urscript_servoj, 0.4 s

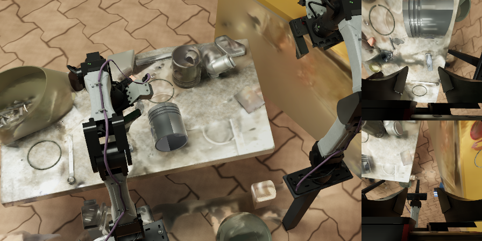R joints -10 86 110 -88 -4 -10, 271 -353 315, 45 -1 -90, 2 -100 1, 87. L joints -6 106 94 -77 28 89, 341 221 152, -3 -48 -88, -100 9 -1, 87. Camera -417 322 1273, 51 -20 -84, -35 -94 1
servoj([-0.1765, 1.4954, 1.9139, -1.5363, -0.0733, -0.1813]) # right
rq_move(0) # right
servoj([-0.1119, 1.8424, 1.6367, -1.3354, 0.4969, 1.5452]) # left
rq_move(0) # left

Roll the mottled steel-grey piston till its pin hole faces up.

servoj([-0.1181, 1.8502, 1.6512, -1.3776, 0.5197, 1.5587]) # left
